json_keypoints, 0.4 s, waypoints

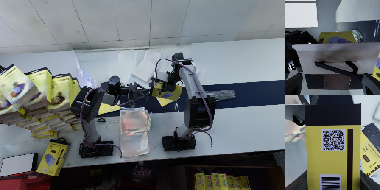R 293 -172 201, 8 41 -91, 96 -26 -3, 44. L 278 -57 176, -15 -99 -5, 0 5 -100, 72. Camera -145 -22 968, 46 -3 -89, -8 -100 -1
{"right": {"points": [283.4, -221.3, 309.3, 262.3, -163.3, 201.6, 324.1, -180.0, 199.5]}, "left": {"points": [296.2, 61.3, 181.3, 278.3, -55.0, 129.5, 278.0, -59.4, 221.7]}}

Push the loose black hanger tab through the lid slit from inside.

{"right": {"points": [284.0, -220.3, 309.9, 268.2, -162.9, 202.3, 319.8, -176.7, 200.7]}, "left": {"points": [296.0, 62.7, 177.8, 279.0, -53.5, 125.6, 280.6, -58.5, 217.7]}}
